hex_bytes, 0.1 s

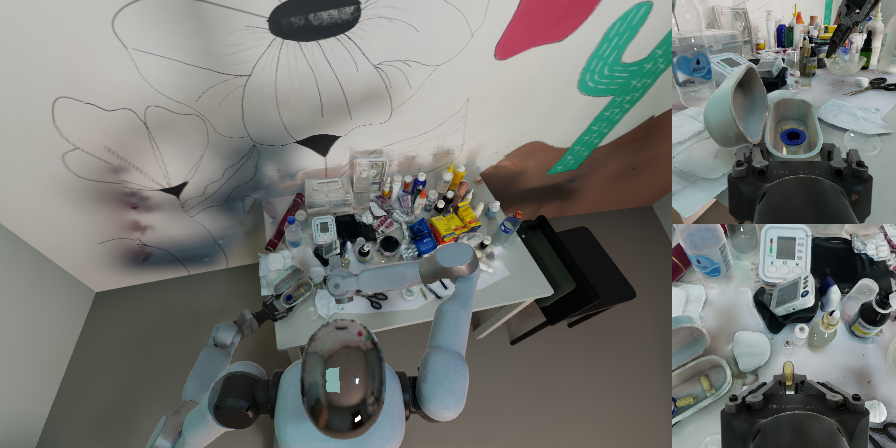R 10 1309 566, -6 89 46, 98 -3 17, 9. L -161 1386 507, 69 37 62, 67 0 -74, 61. Camera 1410, 1 85 53, 100 -1 0

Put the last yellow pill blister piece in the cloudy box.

80574E8128657F5751F8B8008008008008008008E9
